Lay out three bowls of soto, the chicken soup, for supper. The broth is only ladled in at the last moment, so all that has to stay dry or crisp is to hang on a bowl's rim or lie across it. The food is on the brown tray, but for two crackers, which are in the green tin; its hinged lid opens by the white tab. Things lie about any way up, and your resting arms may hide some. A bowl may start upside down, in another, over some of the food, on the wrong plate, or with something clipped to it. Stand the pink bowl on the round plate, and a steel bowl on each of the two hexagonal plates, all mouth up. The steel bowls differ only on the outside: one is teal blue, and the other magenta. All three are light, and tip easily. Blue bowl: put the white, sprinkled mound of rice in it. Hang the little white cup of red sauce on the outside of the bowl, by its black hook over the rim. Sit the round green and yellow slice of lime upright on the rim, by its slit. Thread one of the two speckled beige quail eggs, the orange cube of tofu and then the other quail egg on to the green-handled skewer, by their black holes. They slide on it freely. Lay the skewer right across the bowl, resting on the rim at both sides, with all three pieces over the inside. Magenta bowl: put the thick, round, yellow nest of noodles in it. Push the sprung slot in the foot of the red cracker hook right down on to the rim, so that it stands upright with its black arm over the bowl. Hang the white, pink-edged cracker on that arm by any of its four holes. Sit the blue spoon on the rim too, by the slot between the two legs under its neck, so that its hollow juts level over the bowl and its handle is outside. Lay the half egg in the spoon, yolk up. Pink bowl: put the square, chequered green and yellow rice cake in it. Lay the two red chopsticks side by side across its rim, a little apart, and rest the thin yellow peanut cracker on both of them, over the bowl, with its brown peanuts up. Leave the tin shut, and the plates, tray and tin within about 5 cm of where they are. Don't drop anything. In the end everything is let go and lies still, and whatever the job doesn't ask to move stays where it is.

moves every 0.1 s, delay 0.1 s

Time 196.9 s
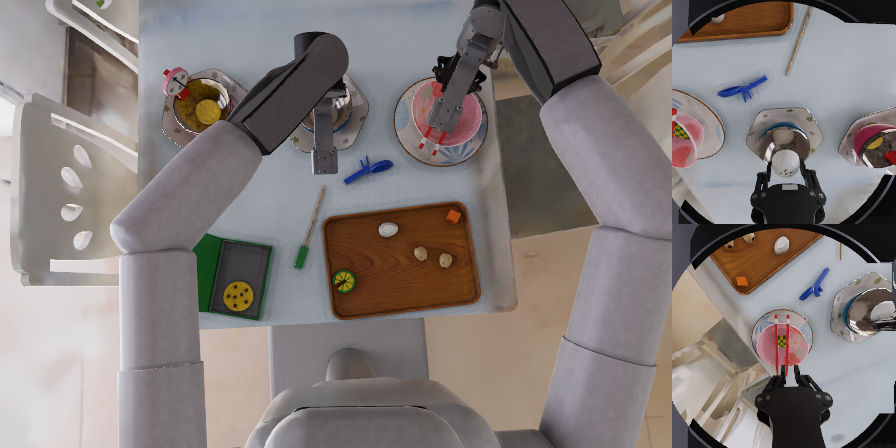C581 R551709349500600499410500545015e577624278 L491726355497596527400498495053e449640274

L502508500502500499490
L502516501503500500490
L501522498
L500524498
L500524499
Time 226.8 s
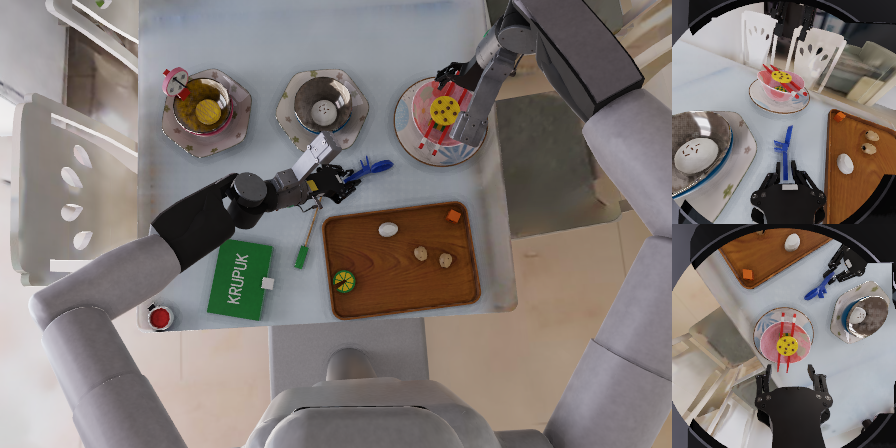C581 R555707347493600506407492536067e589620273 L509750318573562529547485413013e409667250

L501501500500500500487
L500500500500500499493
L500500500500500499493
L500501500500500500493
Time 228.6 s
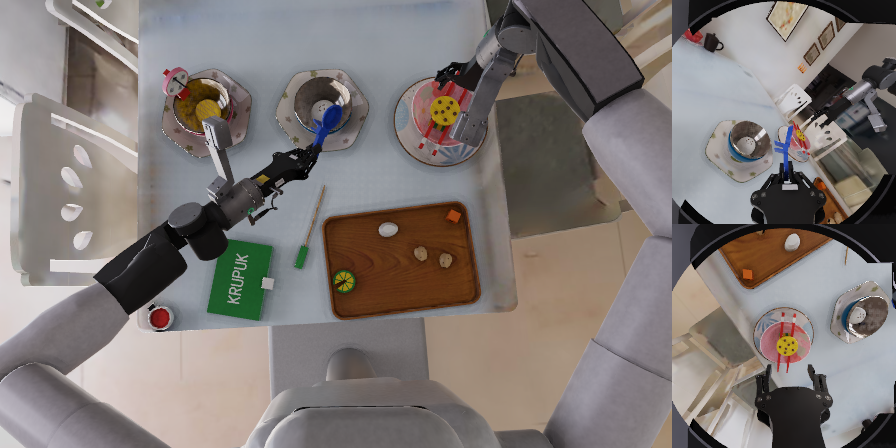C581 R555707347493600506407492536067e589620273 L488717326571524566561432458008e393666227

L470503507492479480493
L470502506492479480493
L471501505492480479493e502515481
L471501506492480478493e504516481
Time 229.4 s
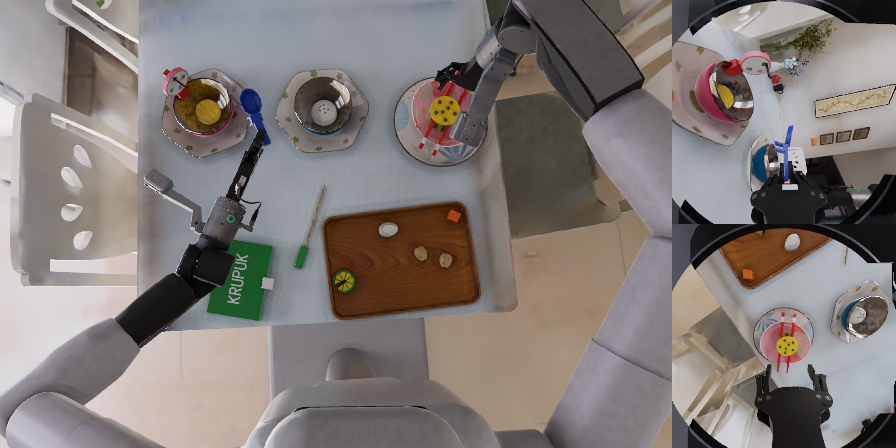C581 R555707347493600506407492536067e589620273 L462717333529511595516402506008e395677215

L471501507493480479493e517528478
L467504507493480478493
L469510507495486486493
L475512506498493493493
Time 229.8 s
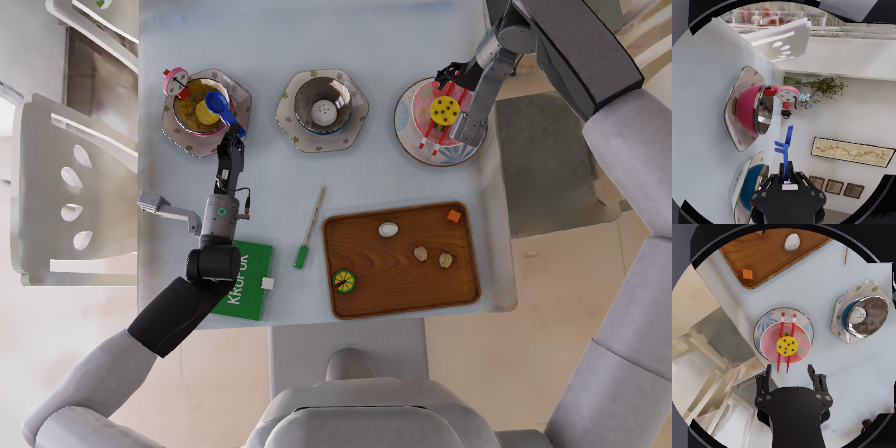C581 R555707347493600506407492536067e589620273 L450718337508514599487402515008e400685209

L484510503499497498493
L494504500
hold
hold
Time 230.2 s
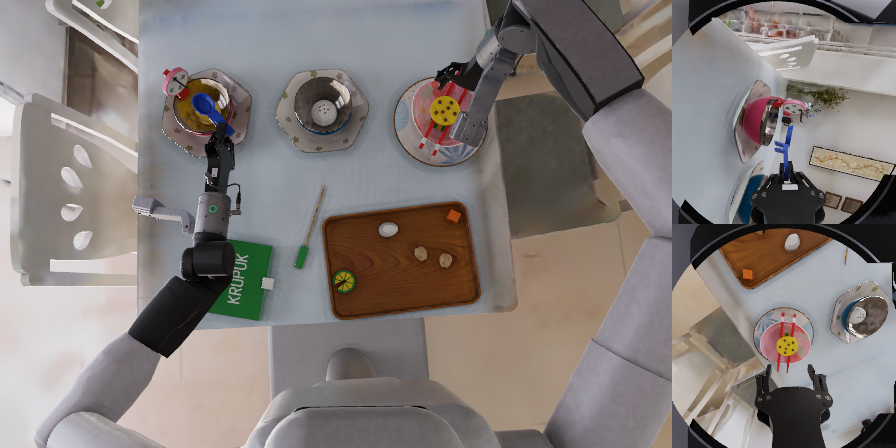C581 R555707347493600506407492536067e589620273 L445720338505515599485403516008e403688206

L501506499500500501493
L501513498500499502493
L501517498e515514492
L501516499e517516489
L498515499
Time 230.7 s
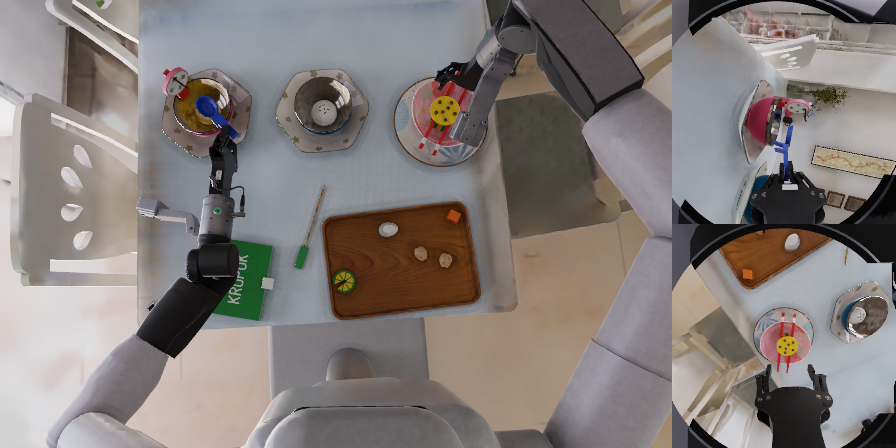C581 R555707347493600506407492536067e589620273 L447725338505515599486402516008e406691205

L498514500
L499511500e514511492
L500508500e517513489
L498506499
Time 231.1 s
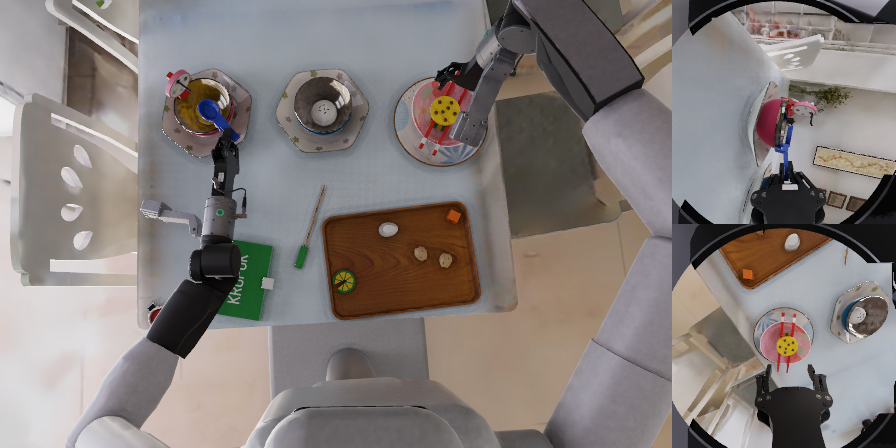C581 R555707347493600506407492536067e589620273 L446729338505515599487402515008e411694203

L499503499
L500501499500500500514
L500500499500500500512
L500500500500500500509
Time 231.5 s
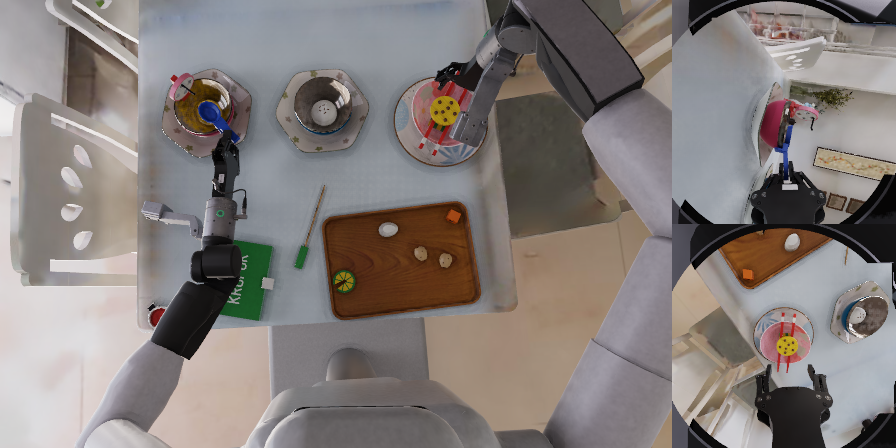C581 R555707347493600506407492536067e589620273 L446730337504516599486402516018e413696201

Le506504496
Le506504496
hold
hold
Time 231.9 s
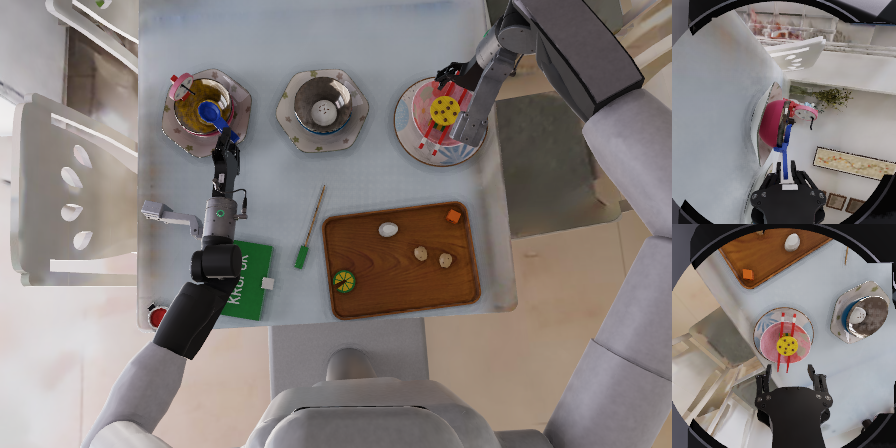C581 R555707347493600506407492536067e590620273 L446729338504515599486402516018e414697200

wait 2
R493505486500497499500 L499499491
R486509473500493499500 L499498483
R478515455498488498488 L498497476
R474519445498486498488 L498496472e503498469
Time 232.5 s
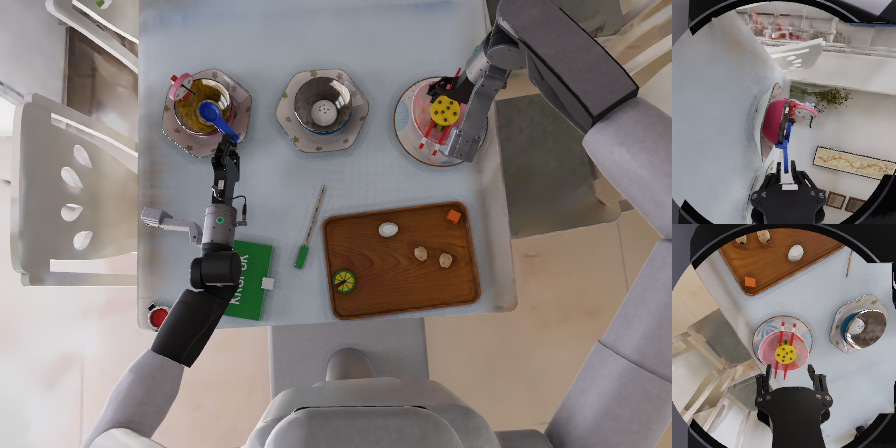C581 R550711338495600505404494528064e593618271 L446729332505515599486402516018e413695195

R470523440498485498492 L498495465e504496462
R471526439498485498500 L497495459
R471531440498485498500e505514501 L498495465
R472534441497485498500e501519505 L498497474
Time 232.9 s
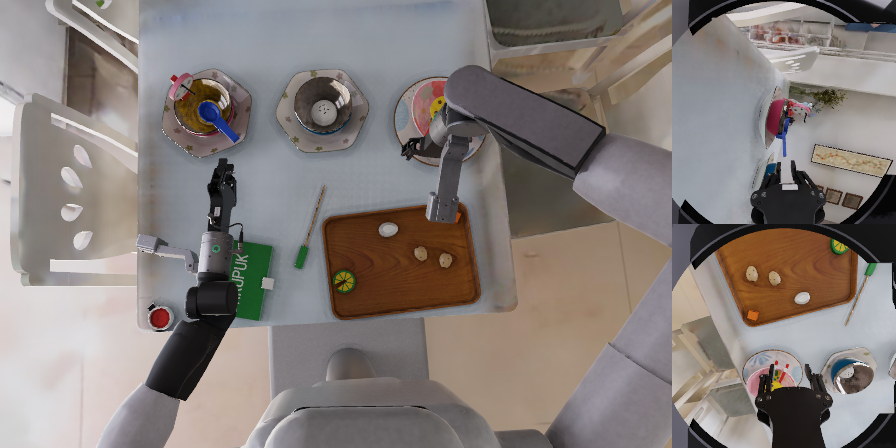C581 R538721315498600504400498507056e595619270 L445726318505515599486402516018e413693183

R472536442497486498500 L499498486e505497484
R473536446498486498500 L499500495e508502490
R479528457498489499500
R486521468497493499500
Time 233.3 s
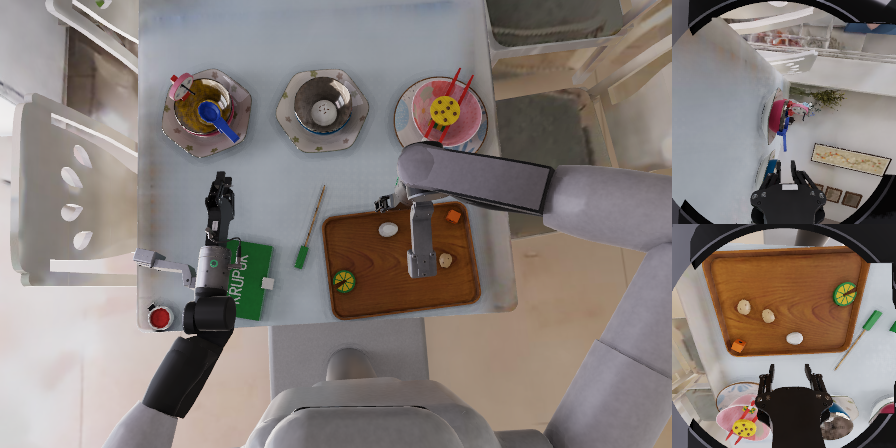C581 R528734295500600501401500488056e593624272 L445726315504515599486402516018e413691178

R493511484499497499500e497511503
R498505493e501508501
R499501498
hold
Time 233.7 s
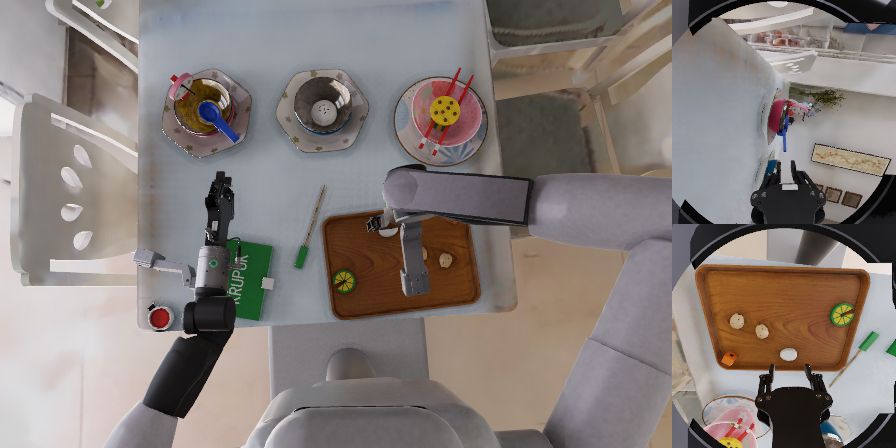C581 R526737291501600500401501485056e591628274 L445726315504515599486402516018e413691178

hold
R500511500500499500500
R500522500
R500525498
R501523497499499500500
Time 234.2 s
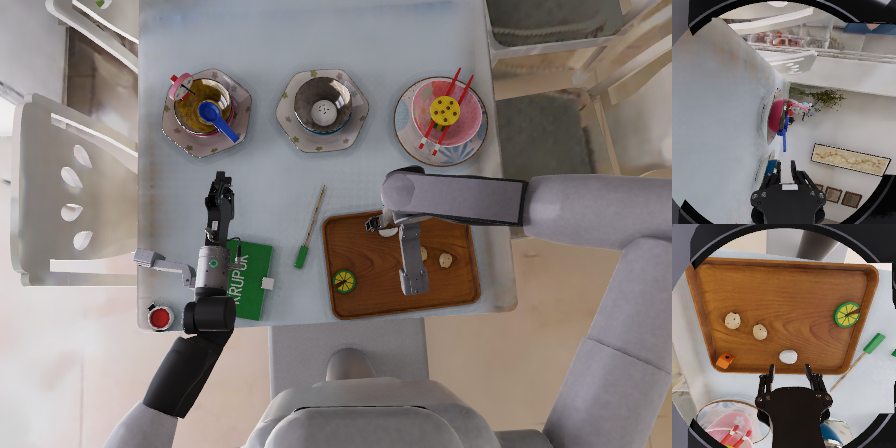C581 R526743292501600500401501484056e590630274 L445726315504515599486402516018e413691178

R500517498
R501513498
R500509499e501511500
R501508499e502510499
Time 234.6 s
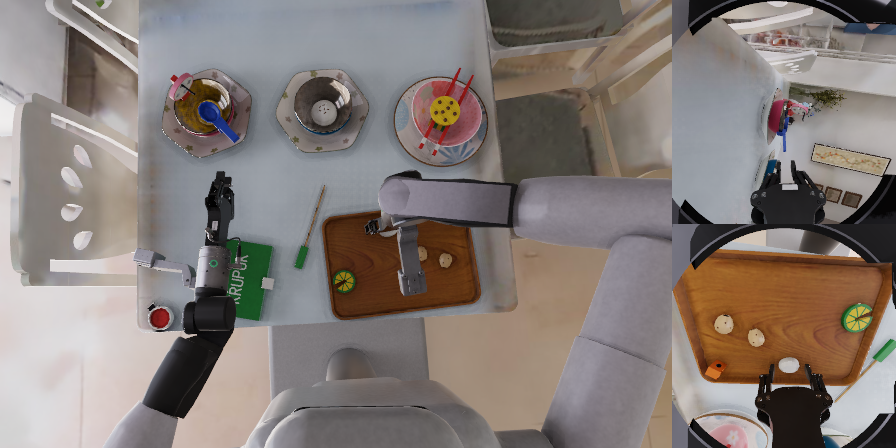C581 R526748291501600500401501483056e588634275 L445726315504515599486402516018e413691178

R500505498499501500460
R500502499499501500460
R500500500500500500460
R500500500500500500462
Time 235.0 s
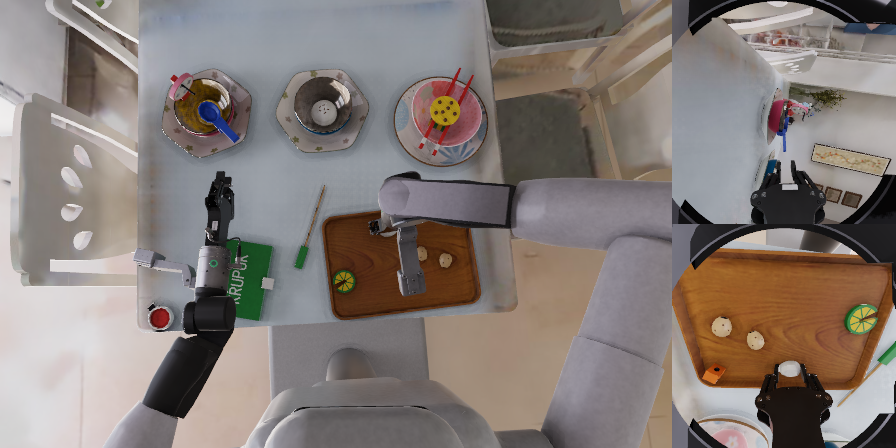C581 R526749291501600500401501484039e589636275 L445726315504515599486402516018e413691178

R500500500500500500462
R500500499500500500462
R499486500500500501490 L503497501503505505500
R497473501500500503490 L505493502507509509500
R487467509502500514490 L506493502510513513500
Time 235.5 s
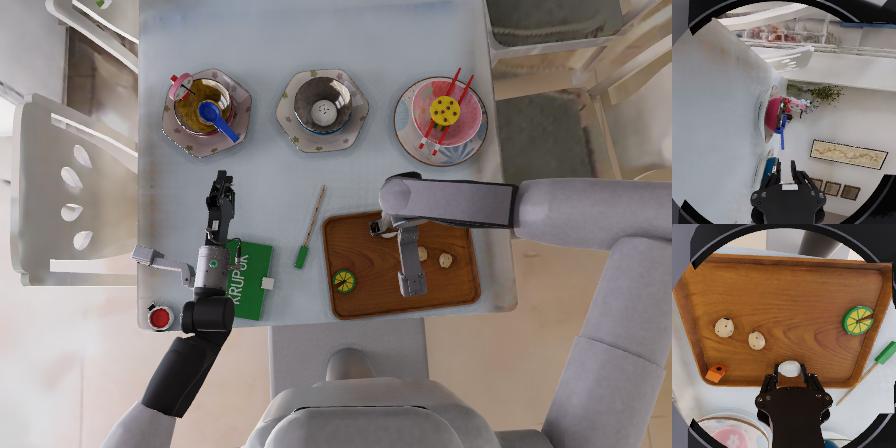C581 R526744291499600499401499484039e592634273 L446724315510510599493401511018e411690179

R479468514503501524490 L509491502512517517500
R477469517502502529490 L508490502513518518512
R476469517502502531490e540514474 L508490503514518518512
R477471517502502530490e534520475 L508490504514518518507
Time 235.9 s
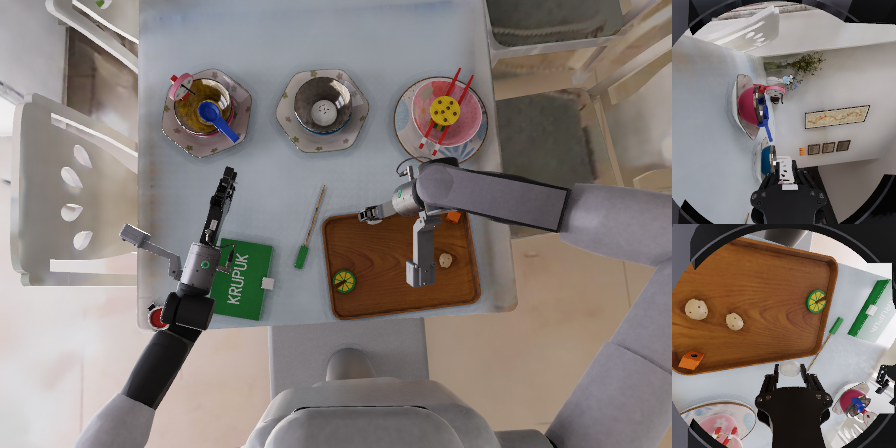C581 R515731298460592503409461483039e605634266 L451719315535496594518402489029e404686184

R477473515501502530490 L507490504513517518500
R477475516501502531490 L507489504514517519500
R478477516501502530490 L508488504514518519500e492495521
R478480515500502530490 L507488505514518518508e493496522
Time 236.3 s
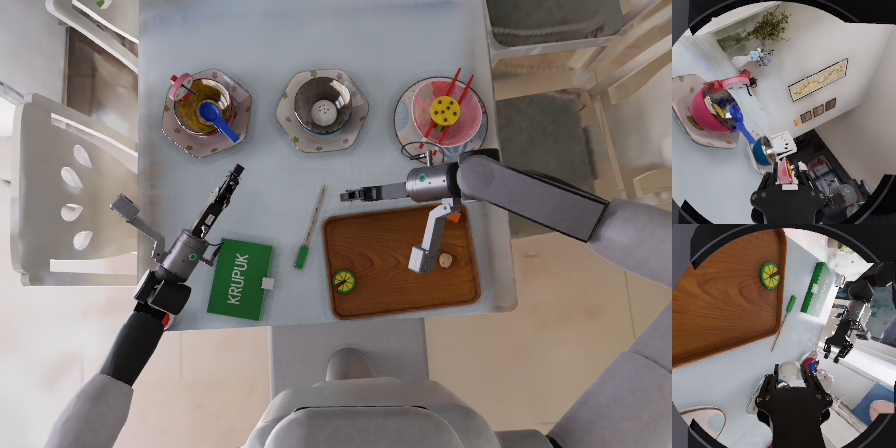C581 R503719304423564506436425482039e612642260 L456715315561492579537415463030e399683192

R477481516501502530490 L506486506514517517508
R478484517501502529490 L506487506514517518505
R476486515501502529490e483538505 L507486505515518518500
R475487516501502530490e476543507 L507486506515518518500
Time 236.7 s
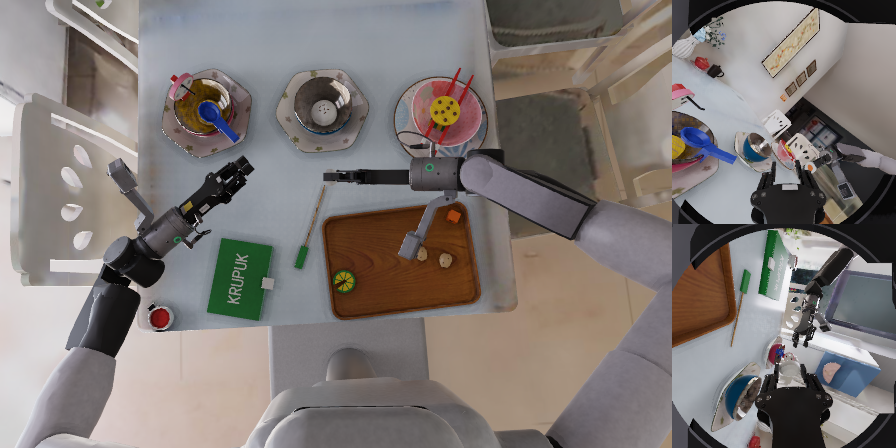C581 R493709311403524509475405480039e609653260 L460710315581495558542436436037e396680202

R475488515500501531490 L507486506515517518500
R475489514501501529490 L507485506515517517508
R474489514501501528490 L507485506514518517508
R479492511500501522490 L507485507514518518505
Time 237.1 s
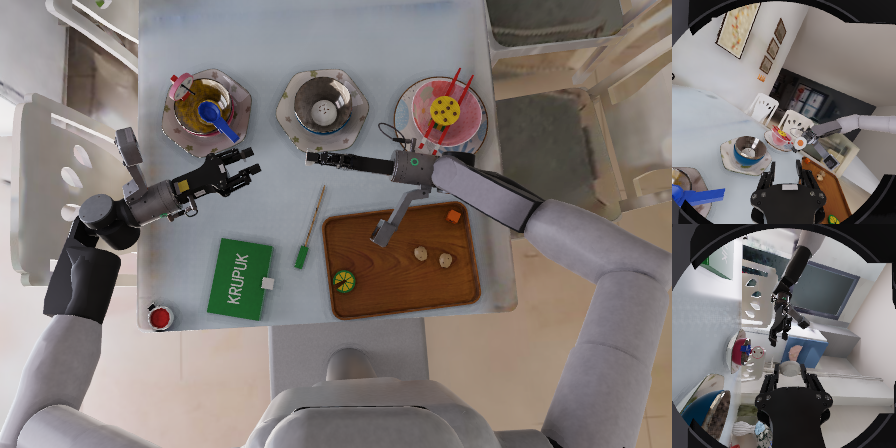C581 R483701318403479510518404478039e596668263 L463707316593509534535462414043e395677214

R484497508500501515490 L509484506515518518500
R492499504500501507490 L509483506515518517500
R496501501 L509483506515518517500
Re500507495 L509483506516518517506
